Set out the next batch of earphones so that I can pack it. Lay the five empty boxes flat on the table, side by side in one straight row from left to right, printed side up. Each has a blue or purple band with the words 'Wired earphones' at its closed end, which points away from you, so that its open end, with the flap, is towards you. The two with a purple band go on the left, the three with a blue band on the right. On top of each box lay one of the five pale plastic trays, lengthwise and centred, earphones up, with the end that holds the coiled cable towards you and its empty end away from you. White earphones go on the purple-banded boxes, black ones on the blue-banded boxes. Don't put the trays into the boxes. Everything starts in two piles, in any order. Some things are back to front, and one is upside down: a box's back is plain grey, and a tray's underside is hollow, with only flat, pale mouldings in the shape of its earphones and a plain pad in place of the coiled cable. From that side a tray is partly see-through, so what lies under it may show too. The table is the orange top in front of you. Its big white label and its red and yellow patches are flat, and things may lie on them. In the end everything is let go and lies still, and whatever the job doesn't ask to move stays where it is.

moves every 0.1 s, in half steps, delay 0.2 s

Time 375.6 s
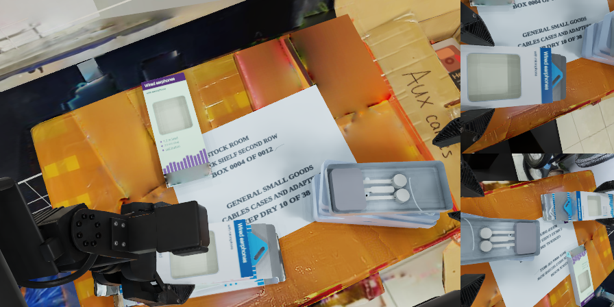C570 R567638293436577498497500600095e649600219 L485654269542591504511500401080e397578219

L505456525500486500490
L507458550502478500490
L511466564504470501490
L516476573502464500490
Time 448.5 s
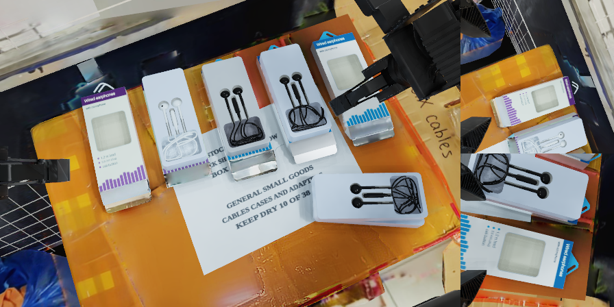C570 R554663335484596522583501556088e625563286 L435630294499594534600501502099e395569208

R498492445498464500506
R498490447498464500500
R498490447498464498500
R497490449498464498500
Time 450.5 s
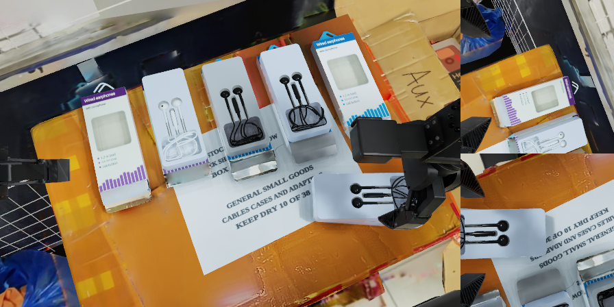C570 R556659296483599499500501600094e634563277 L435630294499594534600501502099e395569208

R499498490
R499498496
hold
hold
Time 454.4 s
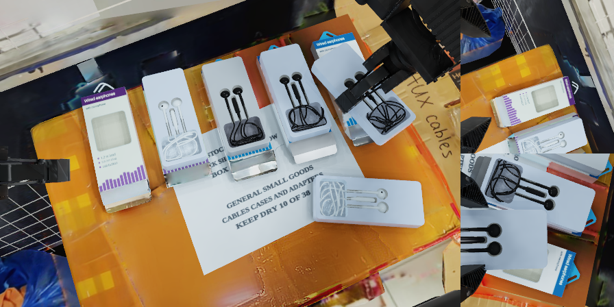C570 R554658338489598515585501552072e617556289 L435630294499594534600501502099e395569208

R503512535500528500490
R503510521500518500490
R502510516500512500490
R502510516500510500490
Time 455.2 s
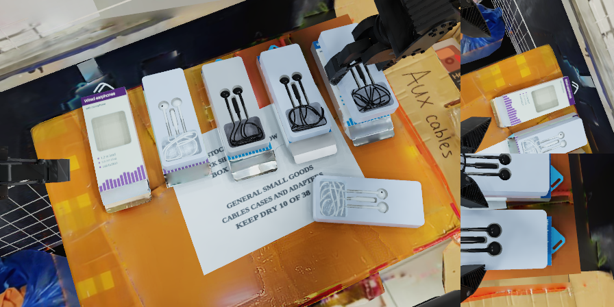C570 R554661348494598517596501528072e612558293 L435630294499594534600501502099e395569208

R500508512
R501506508
R501504504
hold
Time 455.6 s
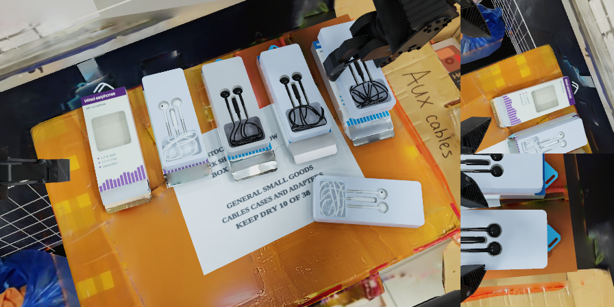C570 R554662350494598518596501527072e610558294 L435630294499594534600501502099e395569208

hold
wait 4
R500514500 L522508501502508500500
R500526500498502500490 L544514502502516500500
R500528498 L565520499502524498500
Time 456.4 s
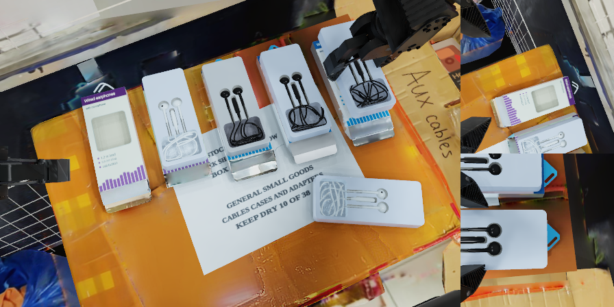C570 R554663351494598518596501528072e610559295 L436630294499594535600501500099e395569208

R500522498 L569522498504526499500
R502516498 L555518496504520499500
R502510500500500498514 L557518498504522499500
R502506500500500498508 L567522499504526499500
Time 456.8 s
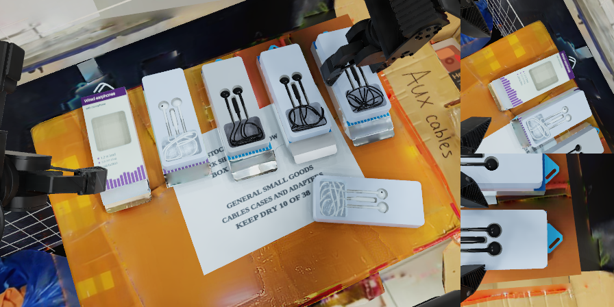C570 R554667350494598517596501527072e609560295 L448634294506593537599500484099e396569212

R502504500500500500506 L561520497504522499500
R504500501 L561520497504522499500
R504496501 L567522498504526499500
R502494500 L559518496502524498500
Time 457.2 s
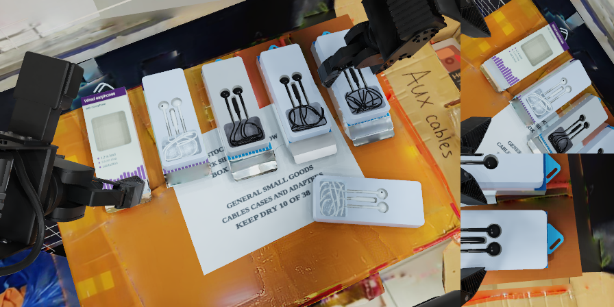C570 R553668350495598517596501527079e608560296 L460638295513591539595501468099e397570217

R502488502 L559518496502524498500e508520531
R502480500 L567520498505526497500e509524536
R502480502 L560520492503522496500
R502476500 L557518496503522496500
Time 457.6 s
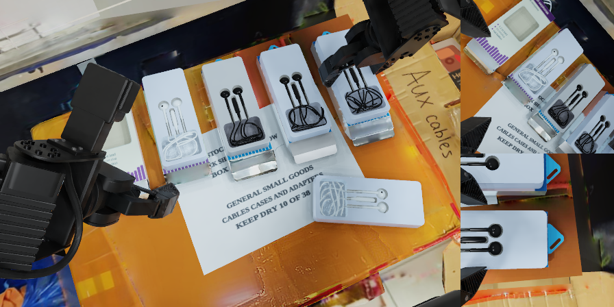C570 R554666350495599516596500527079e609560295 L473642295521590539588501452099e399572224

R501470496 L567520498505528497500
R500474498502498500500 L553518496503522496500
R501472494502496500505 L555518494503524496496
R501468490502496500505 L565520497505528497500
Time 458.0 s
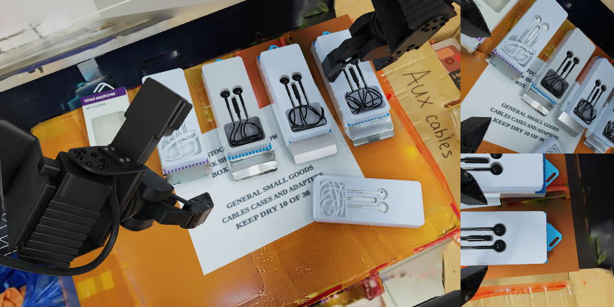C570 R554661350495598517596500528079e610558294 L484645295529588537579500438099e401574231

R499474494 L551516493503522496500
R499472490502496502507 L551518493501522496500
R503468482500492502506 L563520497503528496500
R501474490 L547516499503520496500e518528529
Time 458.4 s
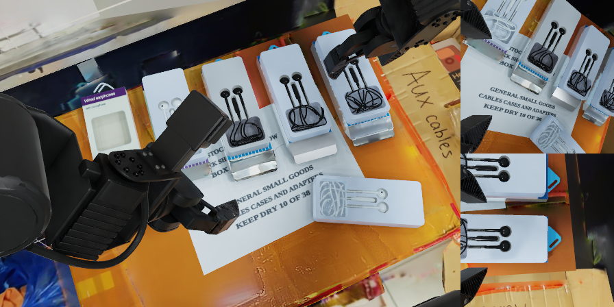C570 R554656348494598517595500531084e612555292 L495648295538586534567500425095e404577237

R501472492504496501507 L544516502503520496500e517532525
R502468484504494501506 L558520502501528494500
R500474488502494500505 L543514498501518496500
R501474490502494500507 L540516502501518496500
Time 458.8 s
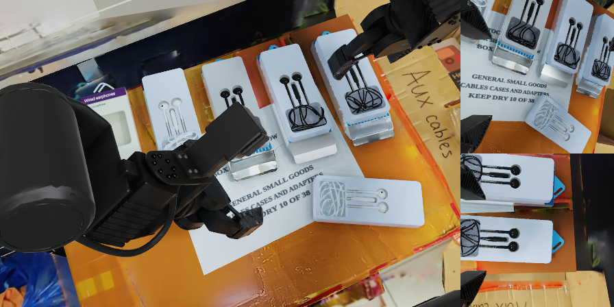C570 R554651345493598518594500535092e615554290 L507652294546584527551500414095e409582243

R502468486502494502505 L558520502503528494500
R500464484502492502505 L567524499501532492500
R500464484502492502500 L565524497499532492500
R500464484504492503500 L561524501499532494500
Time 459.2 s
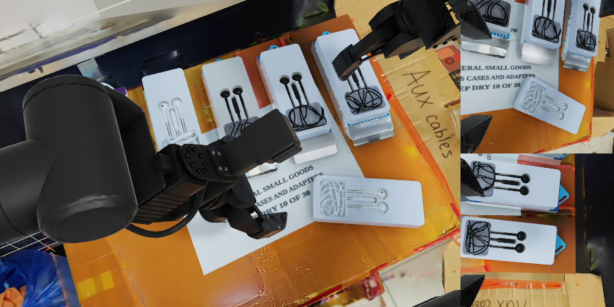C570 R555645342492598518592500540098e618552287 L518655294554582520533500406095e414585249

R502466486504492501500 L559524500501532494500
R500468486502492500500 L554524502501532494500e534526527
R500468486502492502500 L553524499499530494500e537526525
R502470488504492503500 L550520501497524493500
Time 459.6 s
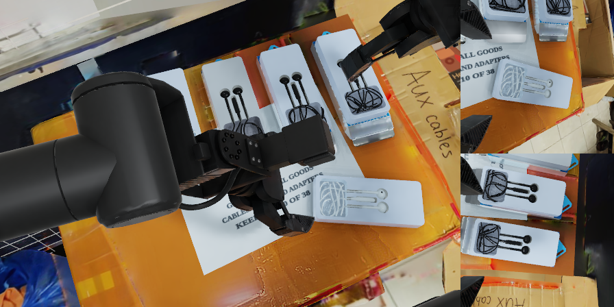C570 R555639339490598519589500545099e621550284 L531659294561579506508501400095e421588256

R501474490504494503500 L542520502499518496500
R499482492 L526514504500508498500
R499486494500496500500 L520512501498504500500
R501486494 L520512503
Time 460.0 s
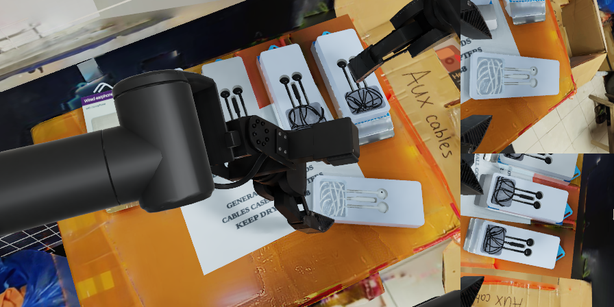C570 R555634336488597520587500549099e623549282 L540662294564577497494500400095e427591260

R501486496 L520512503500502500500
R500488498 L514510504
R501492496502498502500 L512508504
R501494496 L512508504
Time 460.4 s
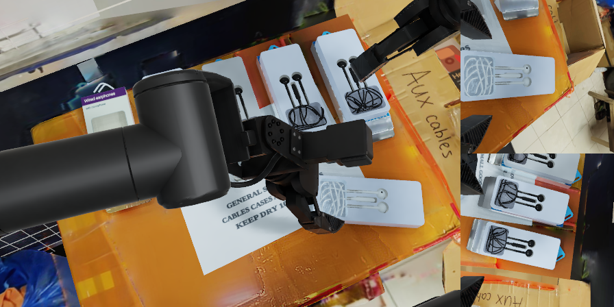C570 R555632335488597520586500550099e623549281 L544663294564576495492500400095e431592262

R499492494 L512508504
R499490496 L512508504
R501492496 L508506503
L502504502
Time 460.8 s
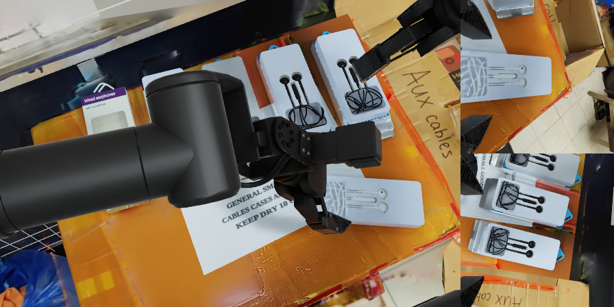C570 R555631335487597520586501551099e624549280 L547664294564576495492500400095e433593263

L499504504
L499502504
L497502504
L497502504e500510498
L497502504
hold
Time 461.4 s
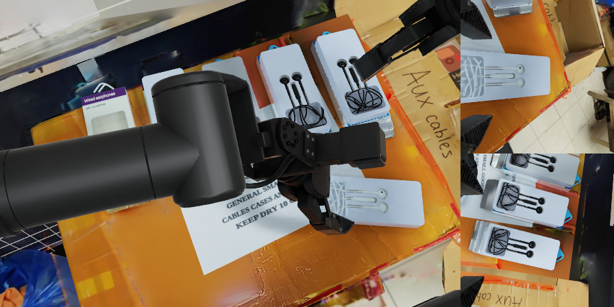C570 R555630334487597520586501551099e625548280 L547664294564577495492500400095e434594264

hold
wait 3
L510518501
L518536501
L523542497
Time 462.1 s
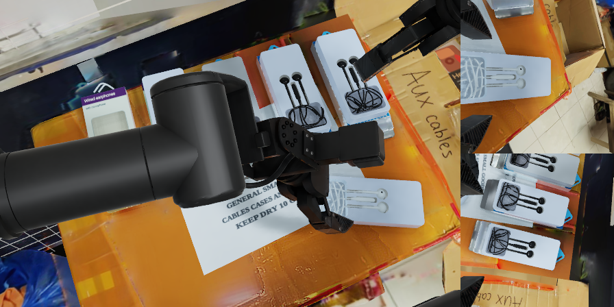C570 R555630334487597520586501551099e625548280 L548665295564577496493500400095e435596264

L523540497
L518528499500498500473
L510518497498498500473
L504508501500500500460
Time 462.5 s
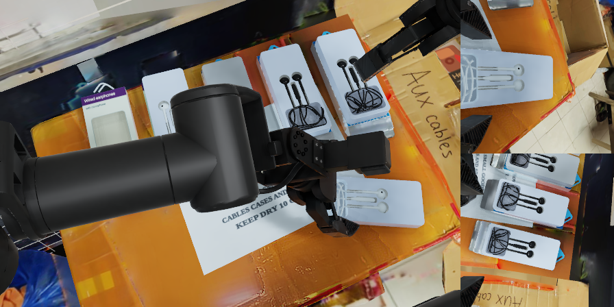C570 R555630334487597520586501551099e625548280 L552672294564576496493500400091e438599264

L502504500500500500460
L500502500500500500460
L500502500500500500460
L500502500500500500460
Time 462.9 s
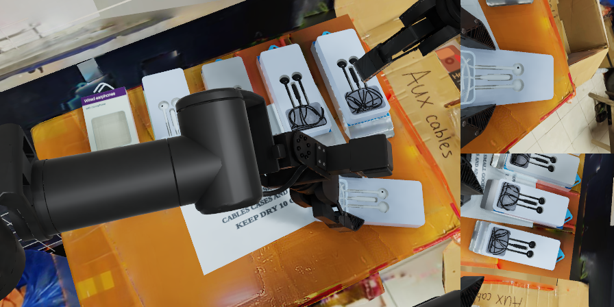C570 R555630334487597520586501551099e625548280 L553673294564576496493500400072e439600264

hold
L500500500
L498488500
L498476502e496500497
L489460505500494500490e485498494
L481452503500488498490
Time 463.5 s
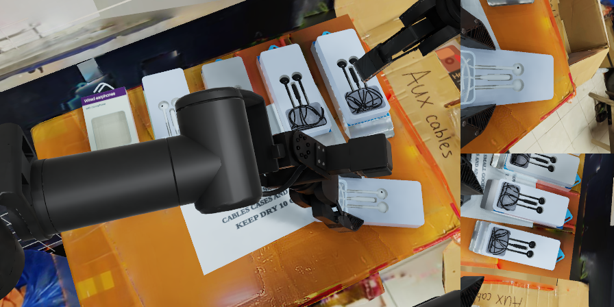C570 R555630334487597520586501551099e625548280 L552671294564577496494500400072e437600264

L460454508500480498490
L446458512502472500490
L463472507502482500490
L463478503500482498490
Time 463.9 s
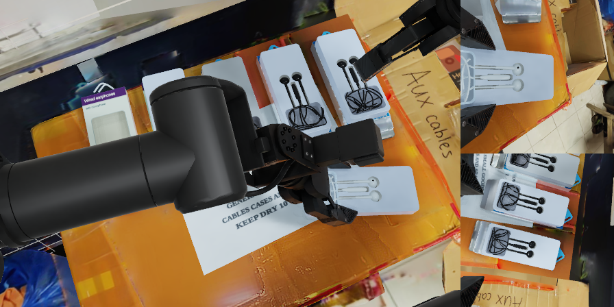C570 R555630334487597520586501551099e625548280 L543664297563577506510500400072e431599260

L446480508500474498490
L452484509500478500490
L454484508500478500490
L442482510500472498490e464522458
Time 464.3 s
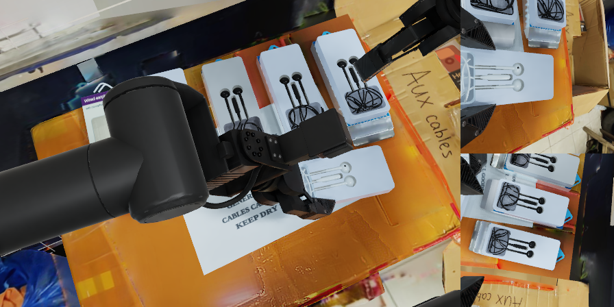C570 R555630334487597520586501551099e625548280 L534660299562577516525500403072e423600254

L452486507500478498490e471522463
L455488506500476498490
L444486510500470500490
L454490508500478500490
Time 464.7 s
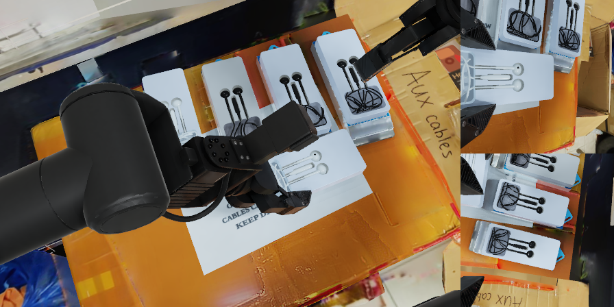C570 R555630334487597520586501551099e625548280 L523658302558577527543500410072e417603248

L456490508502478498490
L442490510500470498490
L456492508500478500490
L458492508500478500490
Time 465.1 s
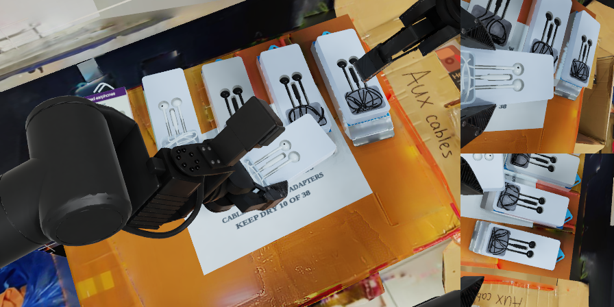C570 R555630334487597520586501551099e625548280 L511657304551577539561499421072e412603241

L444492510500470498490
L456494508502478500490
L459496506500478500490e490512472
L446494510500470498490e487512466
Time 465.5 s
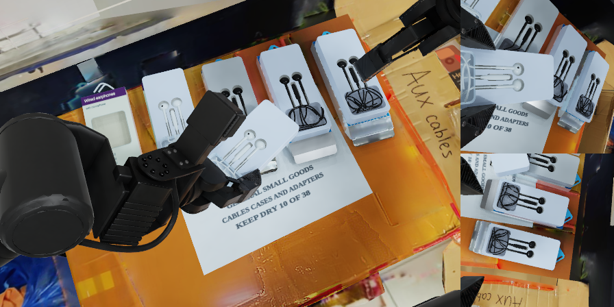C570 R555630334487597520586501551099e625548280 L501656307543577547574500433072e408604235

L463496507500480498490
L465498505500480500490
L448496511500468500490
L436500513500462500490
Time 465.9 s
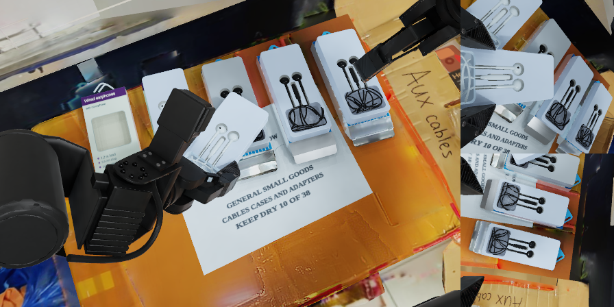C570 R555630334487597520586501551099e625548280 L491656309534577554585500447072e405605229

L438500511500464498490
L442502508500464498490
L442502510500462500490
L449504507500464500490
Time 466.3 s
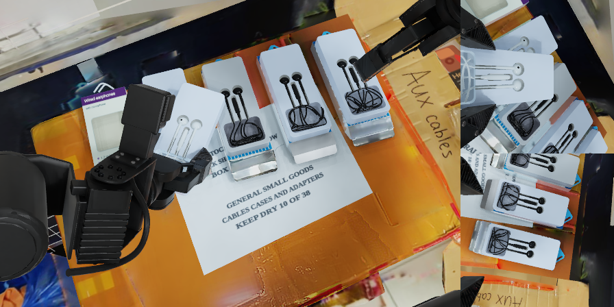C570 R555630334487597520586501551099e625548280 L477656313517577562596500474072e403605224

L448504509500464500490
L450506507500464498490
L452508509500462498490e507524491
L454510508500466500490e509524495
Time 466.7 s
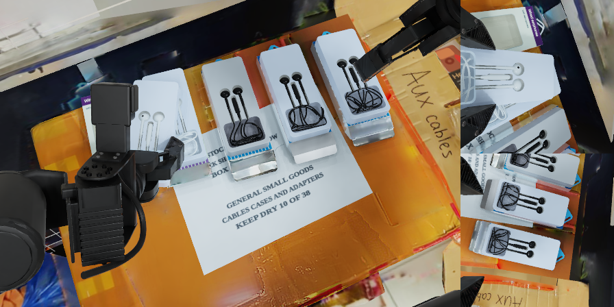C570 R555630334487597520586501551099e625548280 L465657315499577564600500501072e403608220

L465510507500472498490
L473506506500482500490
L479506505500488500490
L479506507500490500490
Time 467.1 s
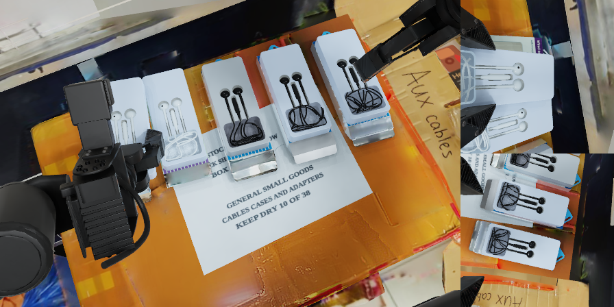C570 R555630334487597520586501551099e625548280 L457659316487577563598500521072e404611219

L479506505500492500490
L483502506500492500490
L483504504
L485504504e492486499
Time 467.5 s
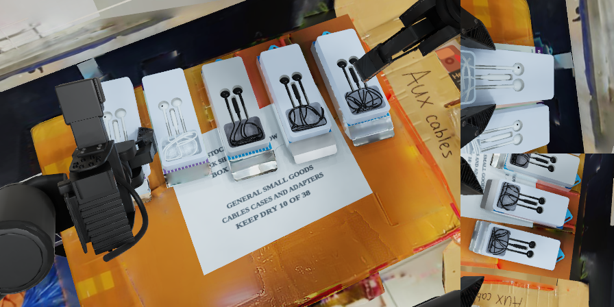C570 R555630334487597520586501551099e625548280 L454660317483577562596500527072e404611219

L485506504e492484499
L483504506
L489502505
L493498503
